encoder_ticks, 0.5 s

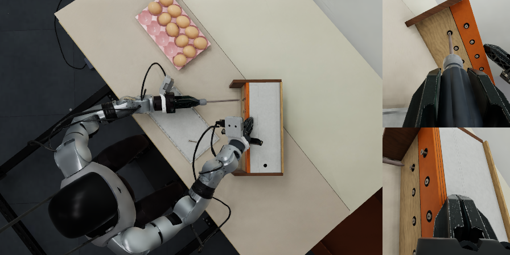R joints -64 -16 19 30 -14 32 27, 475 -53 130, 79 35 -50, 60 -57 56, 0. L joints -17 34 -13 6 -95 15 -8, 368 98 72, 86 -51 -5, -17 -38 91, 26. Camera 288 -3 1221, 2 3 -100, 83 -56 0
1323,1867,2263,2392,1887,2414,2360,0,1849,2432,1897,2119,971,2220,1959,26

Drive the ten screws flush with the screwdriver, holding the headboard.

1330,1873,2268,2398,1891,2429,2372,0,1821,2427,1890,2148,973,2227,1954,0
